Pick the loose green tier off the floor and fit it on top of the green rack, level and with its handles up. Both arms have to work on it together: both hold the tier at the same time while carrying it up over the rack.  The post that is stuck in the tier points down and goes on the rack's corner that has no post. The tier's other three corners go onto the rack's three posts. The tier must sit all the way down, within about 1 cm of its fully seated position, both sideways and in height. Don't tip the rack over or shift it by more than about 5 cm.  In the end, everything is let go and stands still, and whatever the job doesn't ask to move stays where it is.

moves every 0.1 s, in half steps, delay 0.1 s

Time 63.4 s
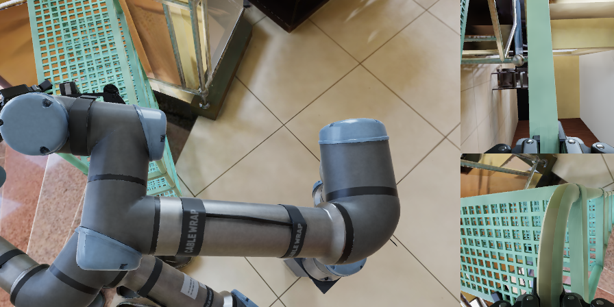C570 R421658330477586546519551416017 L390674360574498567501400496018

R500504500500498500531 L500504500499500499530
R500504500500500500531 L500504500500500500530
R500502500500500500523 L501504501500500500527
R500500500500500500508 L501502501500500500511
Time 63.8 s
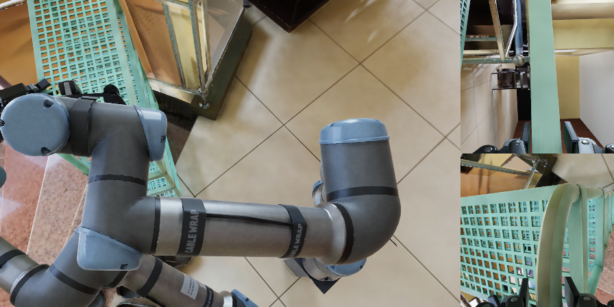C570 R421659330477586546519551416048 L390675360574498567500400497048

hold
hold
hold
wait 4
R502490494500500500522 L493498493500500500522
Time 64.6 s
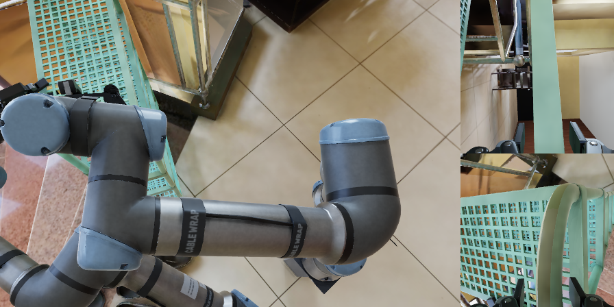C570 R421659330477586546519551416048 L390675360574498567500400497048

R505480488500500500522 L484500485500500500522
R507470483500500500522 L475500477500500500522
R509464478500500500522 L467502471500500500522
R509462478500500500510 L464506468500500500513
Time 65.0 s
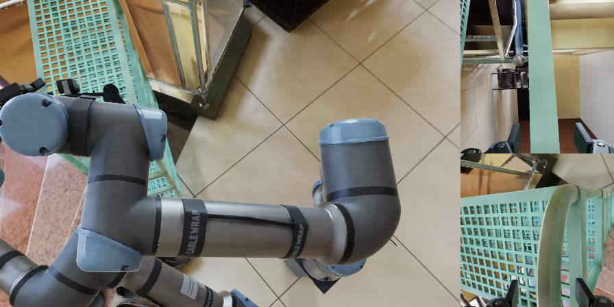C570 R422657329477586546519551416065 L389674358574498567501400496064

R510462480 L464506468
R507470483 L469506475
R508472485500500500518 L473504479499500499518
R506474487500500500518 L476502482500500497518
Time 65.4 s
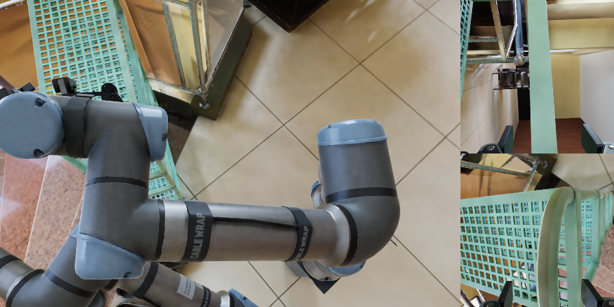C570 R423652326477586546519551416070 L385674355574498567501400496070

R505474488500500500517 L478500483500500497518
R505474488500500500517 L479498484500500497518
R504476490500500500505 L481498486500500500509
R504478490 L482498487
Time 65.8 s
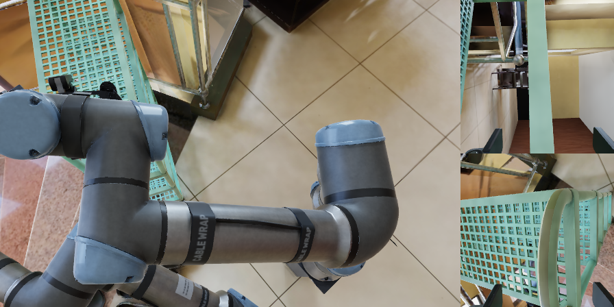C570 R424649325477586546519550416087 L383674353574498567500400496088

R502480491 L484500488
R502482491 L485500490
R504484493 L487502491
R502486494 L487502491
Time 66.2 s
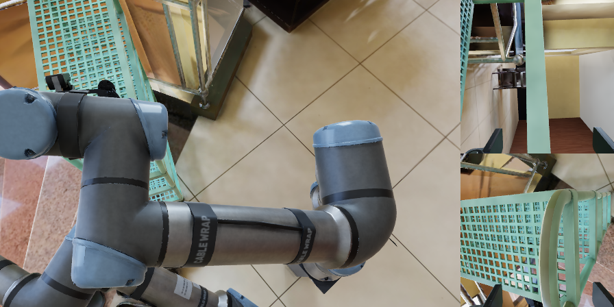C570 R424647324477586546519550416087 L382673352574498567501400496088

R502486494 L488502492
R502488494 L488502492
R501490496 L490502494
R501490496 L490502494
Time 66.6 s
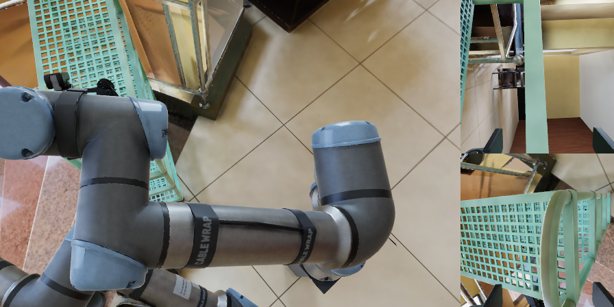C570 R424645324477586546519550416087 L381672351574498567501400496088

R501492496 L491502495
R501492496 L491502495
R501492496 L491504495
R501492496 L491504495
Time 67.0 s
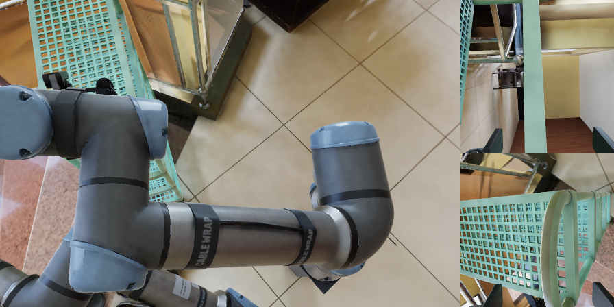C570 R425644323477586546519550416087 L380672350574498567501400496088

R501492496 L491504495
R501492496 L491504495
R501492496 L491504495
R501492496 L491502495
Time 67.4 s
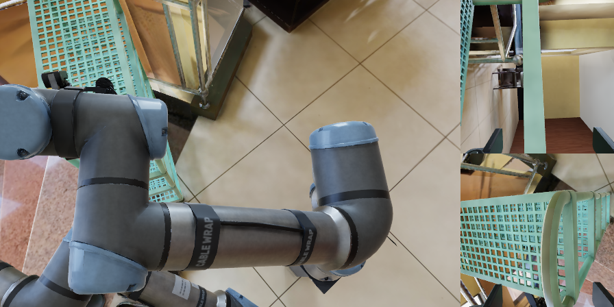C570 R425643323477586546519550416087 L380672350574498567501400496088

R501494496 L491502495
R500494497 L491504495
R500496497 L493504496
L494504498
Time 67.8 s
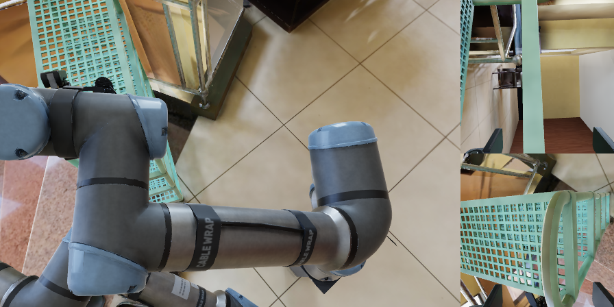C570 R425642322477586546519550416087 L379672349574498567501400496088

L494506498
L497504497
L499504499
hold
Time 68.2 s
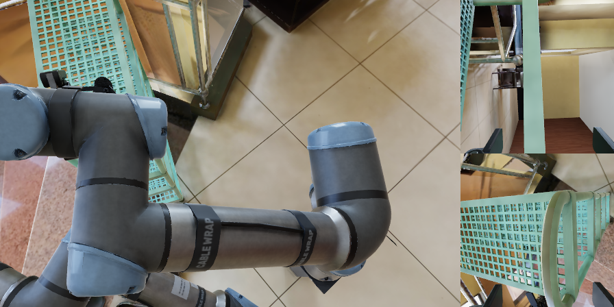C570 R425642322477586546519550416087 L379672349574498567501400496088

hold
hold
hold
hold
hold
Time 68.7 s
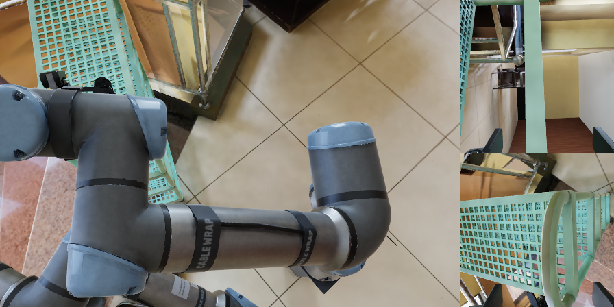C570 R425642322477586546519551416087 L378672349574498567501400497088

hold
hold
hold
hold
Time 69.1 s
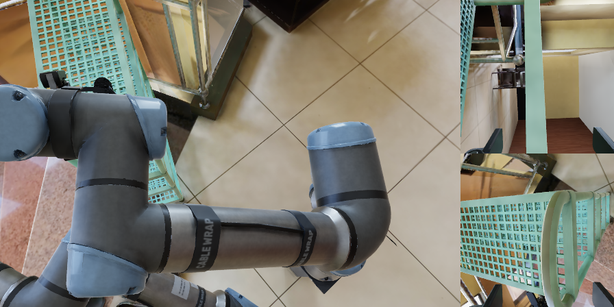C570 R425642322477586546519550416087 L378672349574498567501400496088

hold
hold
hold
hold
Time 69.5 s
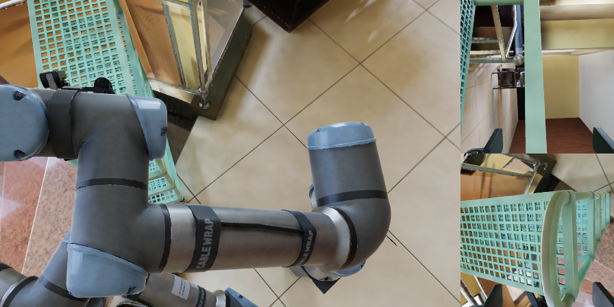C570 R425642322477586546519551416087 L379672349574498567501400496088

hold
hold
hold
hold
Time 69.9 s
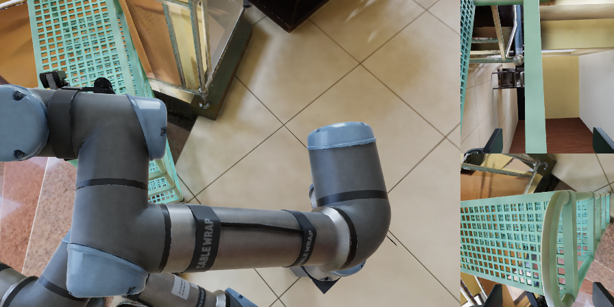C570 R425642322477586546519551416087 L379672349574498567501400496088

done
